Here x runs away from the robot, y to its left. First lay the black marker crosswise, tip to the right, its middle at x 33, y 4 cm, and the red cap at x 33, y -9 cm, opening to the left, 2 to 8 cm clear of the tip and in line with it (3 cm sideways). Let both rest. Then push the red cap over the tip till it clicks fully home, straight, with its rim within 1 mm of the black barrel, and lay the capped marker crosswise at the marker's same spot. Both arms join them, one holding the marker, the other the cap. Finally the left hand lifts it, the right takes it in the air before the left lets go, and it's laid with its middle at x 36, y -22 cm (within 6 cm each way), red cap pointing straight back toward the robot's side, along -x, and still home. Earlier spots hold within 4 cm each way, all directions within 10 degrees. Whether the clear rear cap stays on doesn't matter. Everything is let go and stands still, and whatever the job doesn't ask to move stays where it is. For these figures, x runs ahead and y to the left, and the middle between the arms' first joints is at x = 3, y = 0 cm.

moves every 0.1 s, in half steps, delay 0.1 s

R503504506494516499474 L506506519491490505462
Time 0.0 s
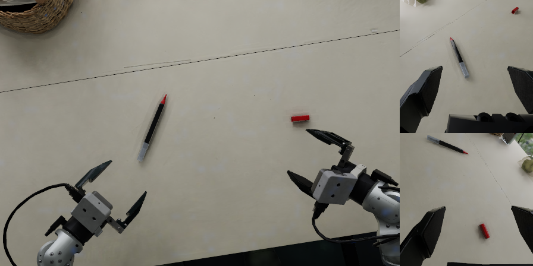C586 R544685256427550547529460587082e586672192 L467693245558541570575506434082e449678169

R504510515488532499474 L512512538481478510462
R508516521484540500486 L520524557474472513477
R509520523484540500500 L521536563472472515495
R510516519488530499500 L513538548476480513500
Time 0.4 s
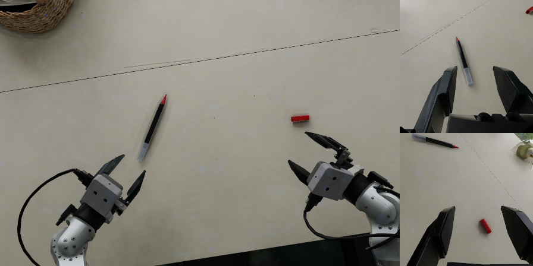C586 R544686259436553555544466583057e585673193 L471694252549549572581504442044e450677176

R510518519488528499500 L507546547474478513500
R512520521486532500500 L510548554474476513500
R508518519488528501500 L509540547479480512500
R512520520488532501500 L500540534475476511500
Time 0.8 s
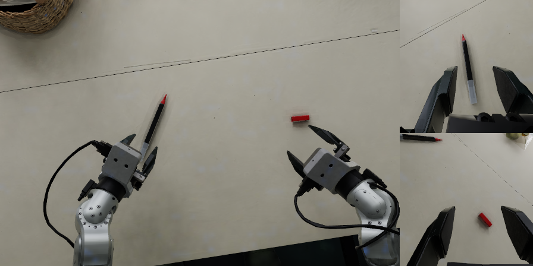C586 R545689262446557562559473576057e581675196 L475700262538561570588501452044e456676188

R513524524486536500500 L498536532472474513500
R513528526484542502500 L499522522479480510500
R517530526482544502500 L491514507489490509500
R517532524483544504500 L492504501497496506500
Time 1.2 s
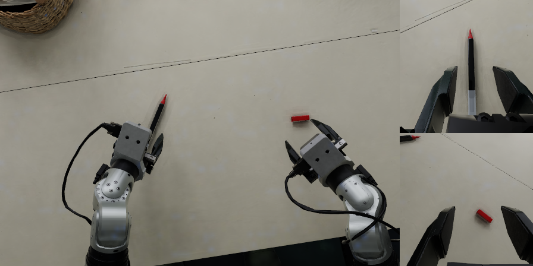C586 R546693266458561567574481564057e576677199 L476705267527571565593498463044e462674197

R521530527483544504500 L498496504
R521530527485544504500 L498496504
R519526524485542504500 L498496504
R514520516490530503500 L500496504
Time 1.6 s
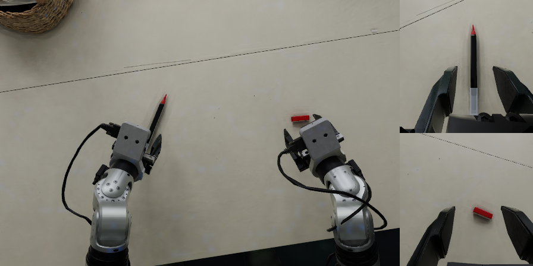C586 R547698271473567569589491544057e567679203 L475706267526572564593499464044e462674197

R513514512494524503500 L502496504
R509512511496520502500 L502496502
R505510513496518504500
R505510513496518502500
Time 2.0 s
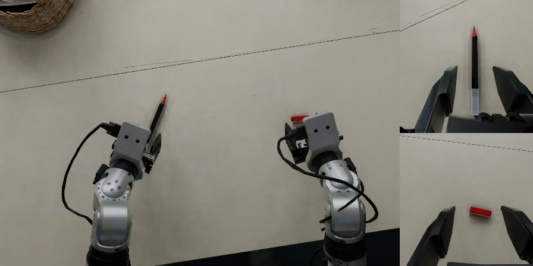C586 R549702273481569569595496530057e562680204 L475705267525572564593500464044e462674197

R501506508498512500500
R501504510496518502500
R501502512495526505500
R499504510495522505500
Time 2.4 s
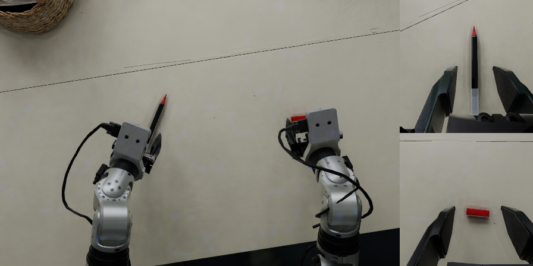C586 R550704274487571569598500519057e558680205 L475705267525572565593500464044e462674197

R504502504496512500500
R502496504
R494492503
R492492503
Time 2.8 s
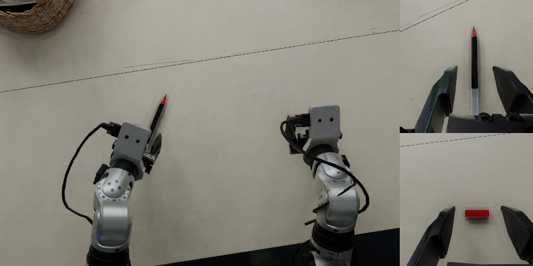C586 R551705275491573568599503510057e554679207 L475705267525572565593500464044e462674197

R490492503502496496500
R492492503
R494494503
R496496502
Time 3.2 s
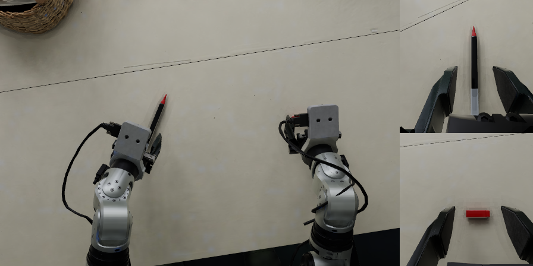C586 R550704275492573568599502511057e554679207 L475705267525572565593500464044e462674197

hold
hold
hold
hold
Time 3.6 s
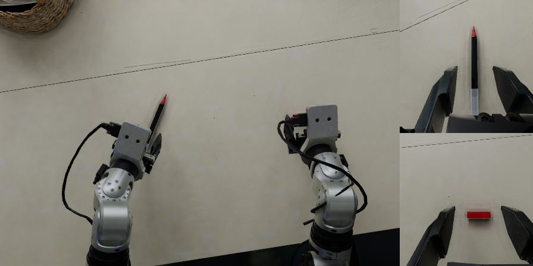C586 R550704275491573568599501511057e554679207 L475705267525572565593500464044e462674197

R502512504 L500514500500500500486
R503522506 L502524502500500500486
R503528506 L500528502500500500492
R504522502 L496524498
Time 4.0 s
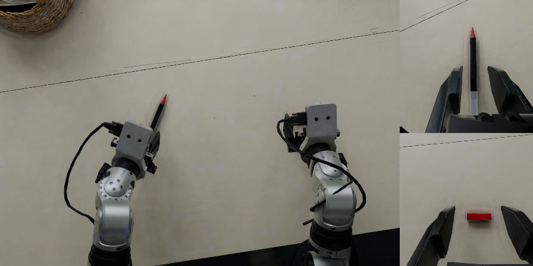C586 R550706276491572569599501511057e554679207 L476706268525572565593500463031e463674197

R504520500 L496522498
R504520500 L498522498
R504524498 L498526496
R502524498 L496524496
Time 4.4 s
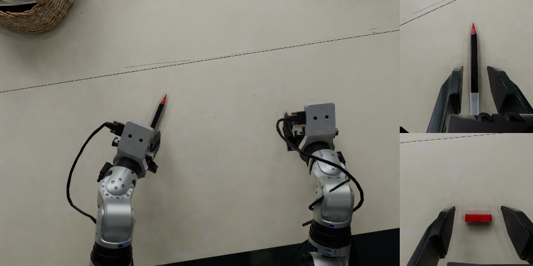C586 R550708277492572569599501511057e554679206 L476709268525572565593501463030e463675197

R502524498 L496524498
R502518498 L496520498
R502514498 L496516496
R502508498 L496512496
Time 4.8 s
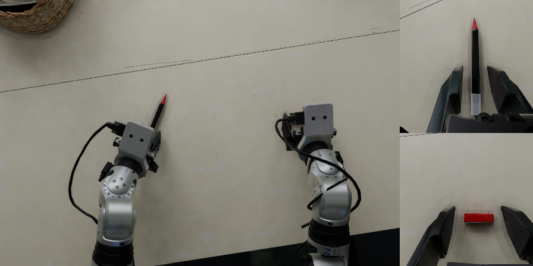C586 R550711277492572569599501511057e554680206 L476712268525572565593501463030e464676196

R502508496 L498510496
R502506496 L498510496
R502506498 L498508496
L498506496
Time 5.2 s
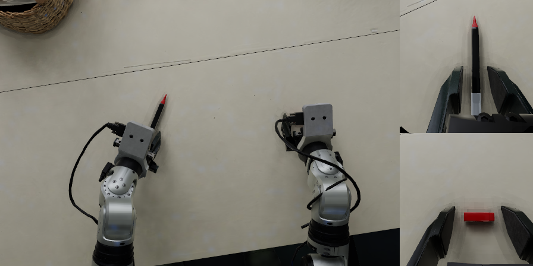C586 R550712276492572568599501511057e554680206 L476712268525572565593501463030e464676196

L498504498
hold
hold
hold
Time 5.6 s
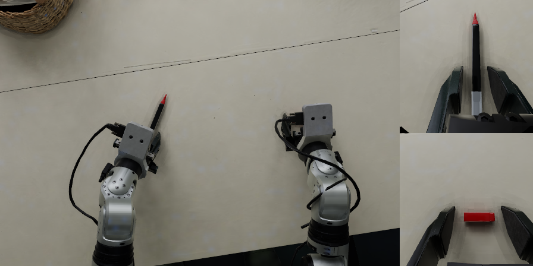C586 R550712277492572568599501511057e554680206 L475713267525572565593500464030e464676196

R500500500500500500460 L500500500500500500470
R502500498500500500460 L500498500500500500470
R500500500500500500460 L500498500500500500485
R500500500500500500467 L500500500500500500491
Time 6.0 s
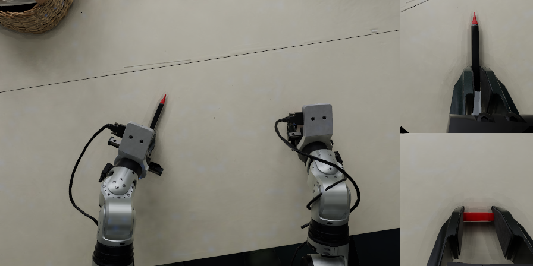C586 R550712276492572568599501511034e554680206 L475713267525572565593500464009e464676196

R502500500500500500467 L500500500500500500491
R500500500500500500467 L500500500500500500491
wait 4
R496488496 L504488496500514500491
R493478491 L509478491500530500491
R485470476500498500490 L523470478500542500491
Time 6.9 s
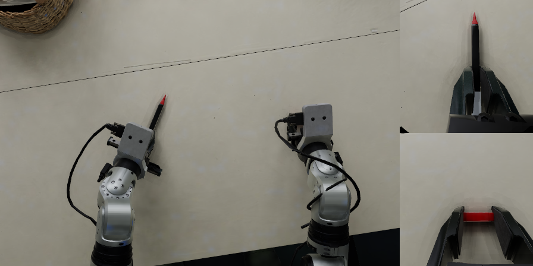C586 R550711276491573568599501511034e554680205 L475712267527573563592501460009e463676196

R476470465500496500490 L536466468502544500491
R469476456 L545472459502546498491
R465480454502496500490 L546482453500544496491
R465486452 L546490451500544496491
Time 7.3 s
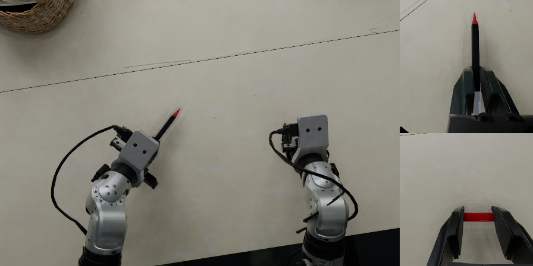C586 R546707270490573568599502513034e552683202 L479708261541573555579502438009e458673194

R465488454502496498490 L546492453500544496491
R465494454 L546496453500544496491
R465498452500494498490 L542498451500544496491
R475498469e488510479 L528498467500528496491e491500491
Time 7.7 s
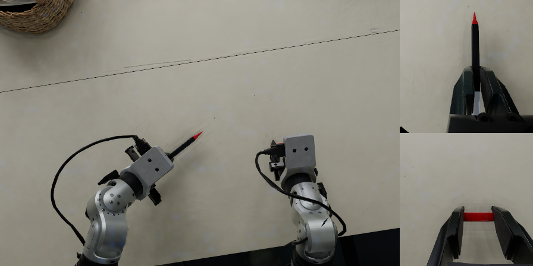C586 R541706262489572568599502514034e548686197 L485707254553573543562501422009e455673191

R487496486e497504492 L514498486500514496491e496500496
R494498497e502500498 L504496496e498500498
R492500497e504502498 Le498500498
R490502497e506502499 Le498500498
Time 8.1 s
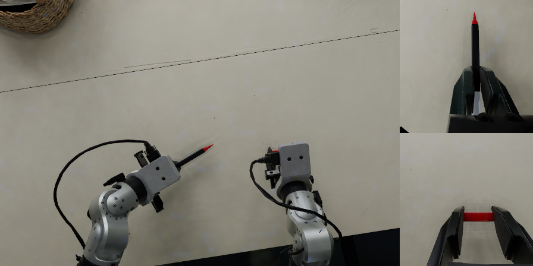C586 R539706259490572568599500515034e547687195 L489707250559572536551501414009e454672190

R492502497e506502499 Le498500498
R494502497e508502499 Le498500498
R486506482 L510504485500512498491
R486506482e498508484 L510504485500514500491e496500496
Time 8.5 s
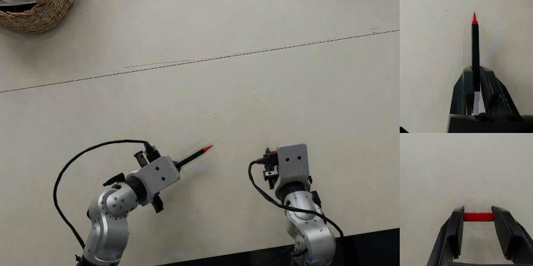C586 R538706258489573568599500516034e548687195 L489707249560572535550500414009e454672190

R491500489e501504490 L507502491502510500491e498500498
R494496499e506500501 L504502496e500500500
Re508500501 Le500500500
Re508500501 Le500500500
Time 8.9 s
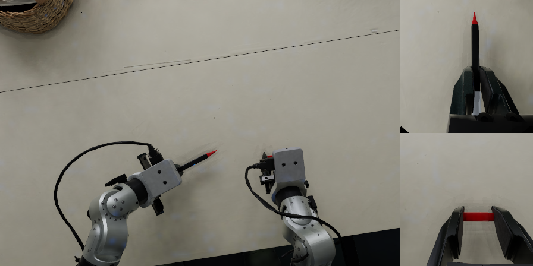C586 R536706257488572568599501516034e548688193 L490707248562571533546500411009e453673190

R489504487 L512506485500512502491
R492506485e499506488 L512504485500512502491e498500498
R491502489 L510504487500512502491
R492496497e504502496 L503502492500506500491e500500498
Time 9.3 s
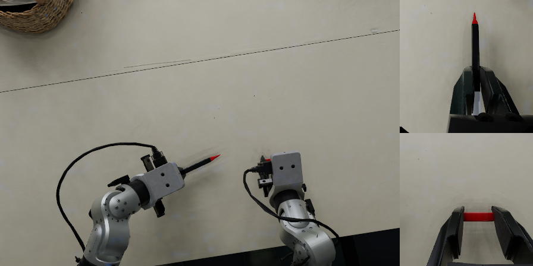C586 R535707255488573567599501516034e548688192 L492708246564571529542500409009e453673189

R498498498e506502499 L502502496e500502498
R489504489502496502490 L505508491500510502491
R493504491e505504491 L505506495502508502491e502502500
R489506489 L507512489502512502491
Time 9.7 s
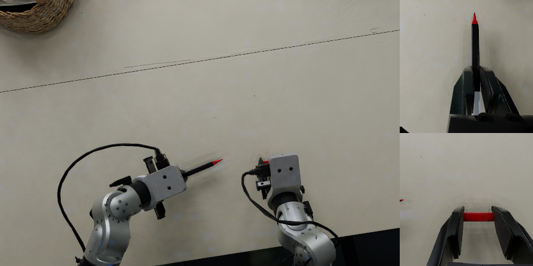C586 R534708253488573567599501517034e549689191 L493708245565571526538500407009e453673189

R493500495e505502495 L505508493502508500491e502502500
R491504491 L509510489500512500491
R485504488 L509512489500512500491
R489508487 L509512489500512502491
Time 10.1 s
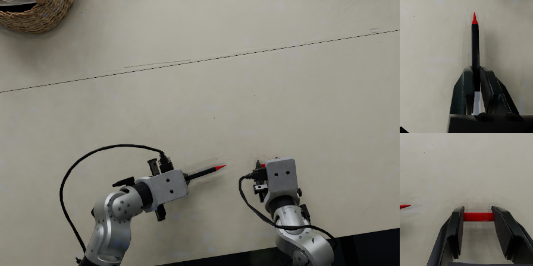C586 R533709252488572568598500518034e549690189 L494709243567571523532500405009e453673189

R491508491500498500490 L509512491500516502491
R493510495 L507516493500522500491
R495512495 L504516496500524500491
R496514496500498500490 L504514498502520500491
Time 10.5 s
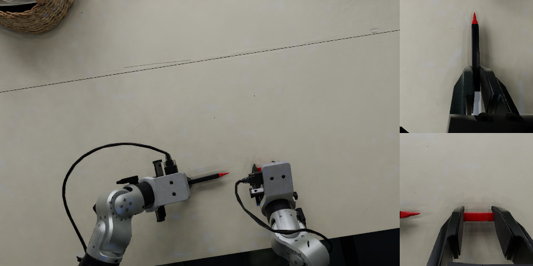C586 R532711250487572568598501518034e550690187 L495712241569571515522500402009e454673190

R500508496e517502496 L502508498502512502491
R502504498 L502504500
R496502498
hold
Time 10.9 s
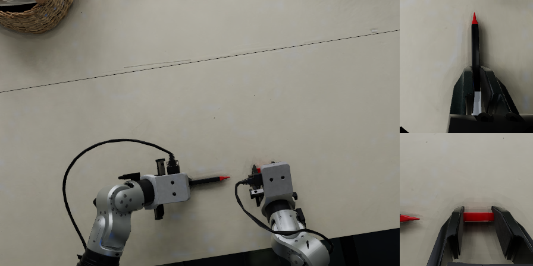C586 R532712250486572568598500520034e551690186 L495713241570571511515500401009e455673191

hold
hold
hold
hold
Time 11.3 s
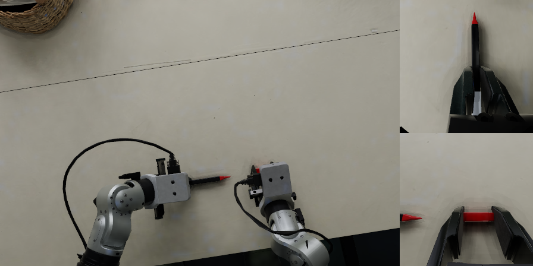C586 R531712250486572568598501519034e551691186 L495713241569571511515501401009e455673191

hold
R500500500500500500523 L500500500498500500521
R500500500500500500523 L500500500498500500521
R500500500500500500519 L500500500500500500515
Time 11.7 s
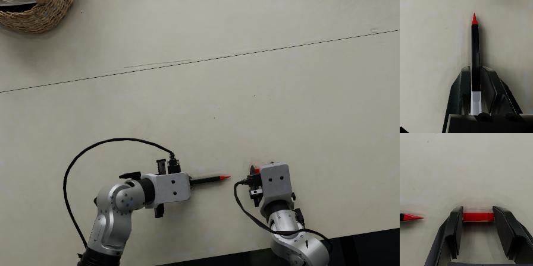C586 R531712250486572568598501519045e552691186 L495713241569571511515500401020e455673192

hold
hold
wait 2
R500498500500484500500 L498500498
R498496500500468500500 L496500498
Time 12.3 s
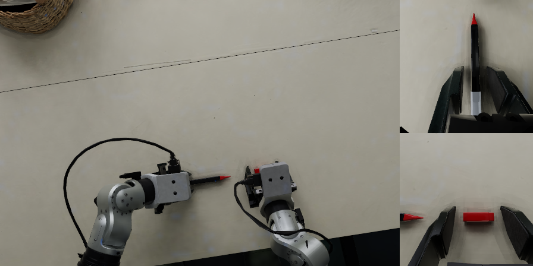C586 R531712250485572568598501520056e553690186 L495713241569571510514500401028e455673192

R494492497500458500500 L496500498
R488490497500454502500 L496500500
R488488497498454502500 L496500500
R492488499500454504500 L496500500
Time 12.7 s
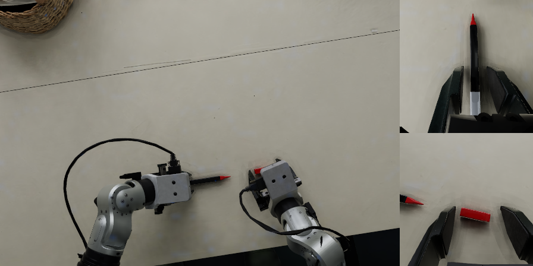C586 R532711250471573562590499544056e563688190 L495713241569571510514501401028e455673191

R490486499499456506500 L496500500
R492486499500456504500
R490484501500456504500
R496486502502456504500
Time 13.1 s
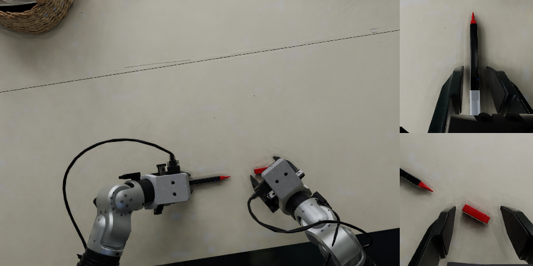C586 R531710249454573550574501567056e574681194 L495713241569571510514501401028e455673191

R500488502502458504500
R504488504504458502500
R505492509504458500500
R507496509504458500500
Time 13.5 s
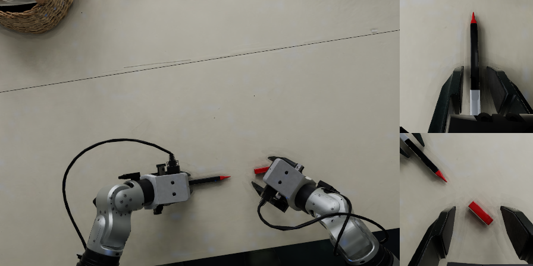C586 R531709247440573534553504585056e581674198 L495713241569571511514501401028e455673191

R507500511506460501500
R509500511506460501500
R509500513506458501500
R511500513506458499500
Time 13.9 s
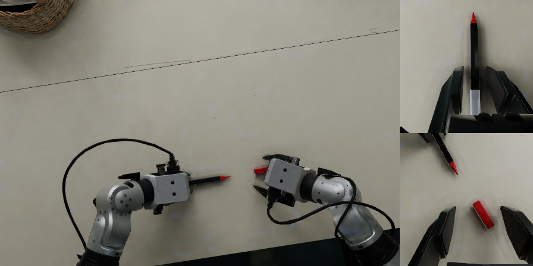C586 R530710247432571516528505596056e581670201 L495713241569571511514501401028e455673191

R513502514506458499475
R511502511506458501475
R511500513506458501486
R511498511506460499500
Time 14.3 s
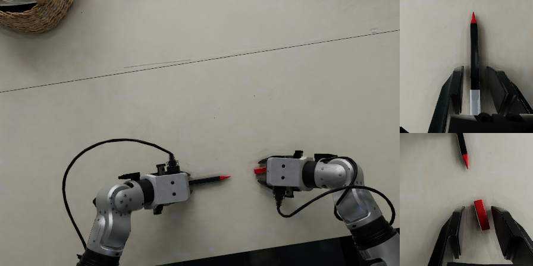C586 R530712247429570497500505600032e577669206 L495713241569571511514501401028e455673191

R511496511504476498500
R513494512504490498500
R511494511
R509494511
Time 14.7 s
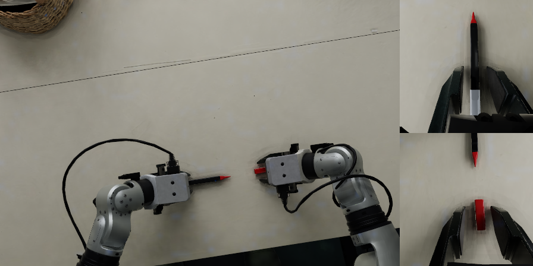C586 R531712247430570487484503599031e573668210 L495713241569571511514501401028e455673191

R507494511
R507494511
R505494511
R503494508
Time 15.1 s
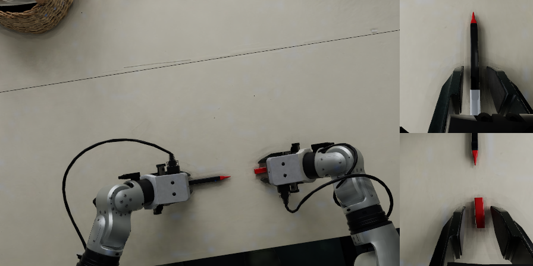C586 R531712247430571487484503599031e573668210 L495713241569571511514501401028e455673191

R501494506
R499494506
R500496504
hold
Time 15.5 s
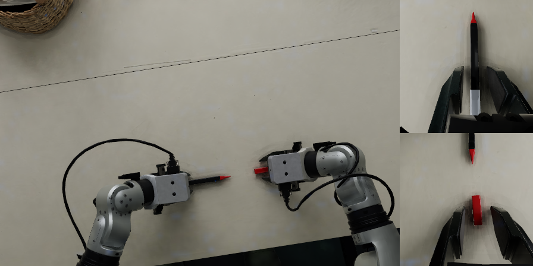C586 R532712248431571488486503599031e573668210 L495713241569571511514501401028e455673191

hold
hold
hold
R498498500500500500469 L500500500500500500471
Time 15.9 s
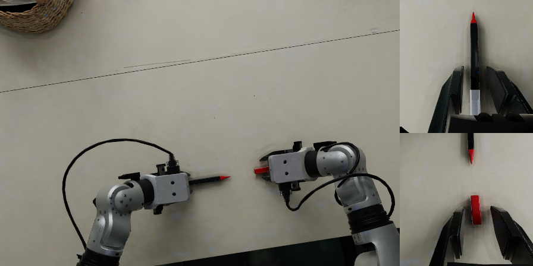C586 R532711248430571488485502599031e573667210 L495713241569571511514501401028e455673191

R498498500500500500469 L500500500500500500471
R498500500500500500484 L500500500500500500485
R500500500500500500491 L500500500500500500491
R500500500500500500491 L500500500500500500492
